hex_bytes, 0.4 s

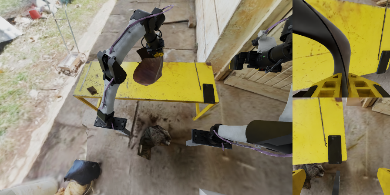R 405 409 331, 7 90 43, 99 0 -15, 94. L 41 491 523, 35 93 11, 94 -35 -2, 6. Camera 707, -7 90 44, 100 8 0

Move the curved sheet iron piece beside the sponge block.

8008008008008008000007FC80B7F57F4801804FFF
